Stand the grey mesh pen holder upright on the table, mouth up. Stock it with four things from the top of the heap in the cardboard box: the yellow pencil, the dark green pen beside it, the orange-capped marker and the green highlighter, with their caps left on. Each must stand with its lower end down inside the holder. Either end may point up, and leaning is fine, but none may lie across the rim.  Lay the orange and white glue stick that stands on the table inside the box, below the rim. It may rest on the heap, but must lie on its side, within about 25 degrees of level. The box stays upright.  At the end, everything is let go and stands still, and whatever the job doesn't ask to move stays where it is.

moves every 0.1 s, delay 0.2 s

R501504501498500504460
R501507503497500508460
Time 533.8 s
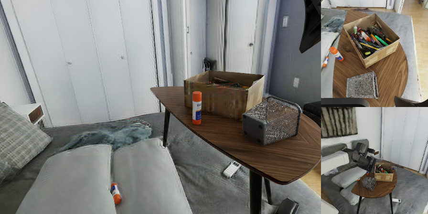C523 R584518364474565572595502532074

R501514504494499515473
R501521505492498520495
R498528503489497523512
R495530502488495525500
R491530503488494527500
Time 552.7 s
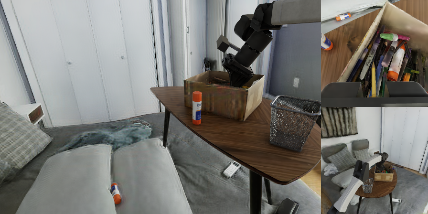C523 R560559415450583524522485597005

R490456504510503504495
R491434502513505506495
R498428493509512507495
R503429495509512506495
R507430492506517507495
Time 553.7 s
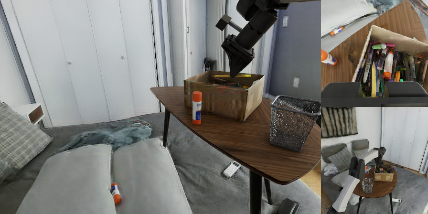C523 R558544411452580535545488588005

R512460469490527505495
R512460469490527506495
R512461468490528506495
R513464468489528505495
R513468467488527505495
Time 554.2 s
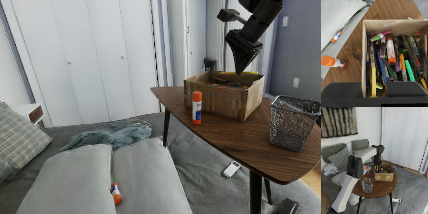C523 R560539402460585535572505569005

R512470467488527505495
R512469467488527505495
R512468467488527505495
R512468467489527505495
R512469467489527505495
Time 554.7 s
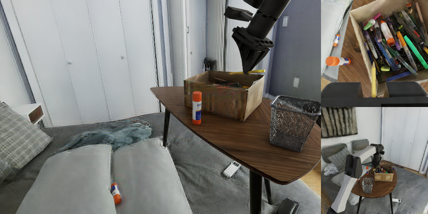C523 R562538394467589530587517546005

R513470467489527505495
R512470468489527505495
R513471469489527504495
R514472469488527504495
R515473470488528504495
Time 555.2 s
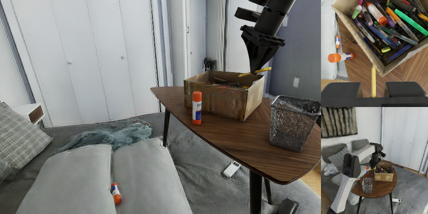C523 R563536384472593522596525515005

R515474469488528504495
R514474469489528504495
R512474469489527505495
R511474470490527505495
R510475471490527505495
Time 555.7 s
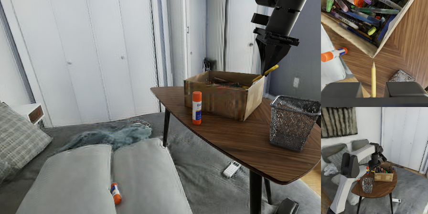C523 R566535375476596512595526481005

R509476471489527506495
R508478473490525506495
R507479475492523505495
R506479479494520505495
R504478484497515504495
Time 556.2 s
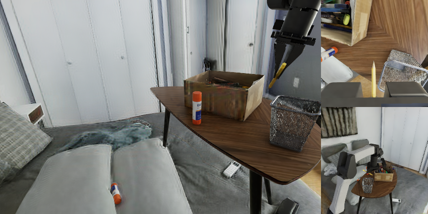C523 R569535366477597502584521450005

R503478487499513504495
R504479487499512504495
R505480485498512504495
R505479486499512504495
R505479486499512504495
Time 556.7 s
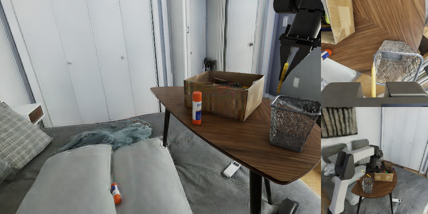C523 R569535362476597497576517437005

R504479488500509503495
R504479491502507503495
R503479494503505503495
R504480494504504503495
R504479494504503503495
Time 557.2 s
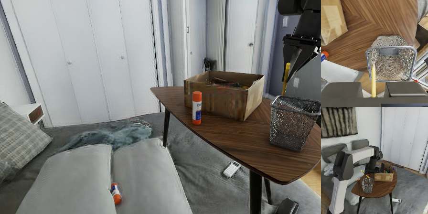C523 R570535360475597495571514431005

R504480494504503503495
R503481495504502502495
R502487496503501502495
R500494497
hold
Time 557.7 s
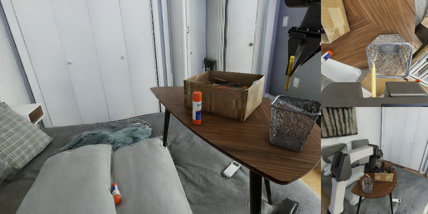C523 R570530359473596499569519430005

R500502500
R500503500
R501503500
R501502500
hold
hold
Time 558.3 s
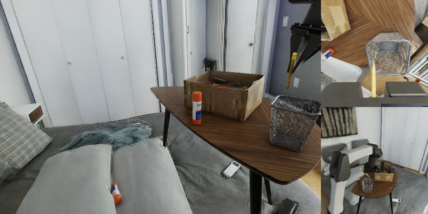C523 R571530359472596499568519429005

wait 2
R500512502499501499495
R501522503
R502535506497502498495
R502541510499502498495
R502541514500502498495
R501541515500502498495
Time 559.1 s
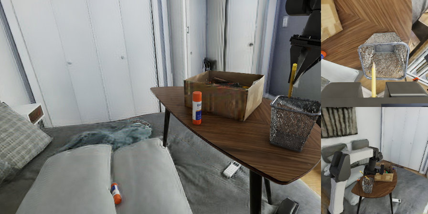C523 R571537357474596494568514428005

R501536516501502498495
R501525514502502498495
R501520512502502498495
R501519511502502498495
R502520509
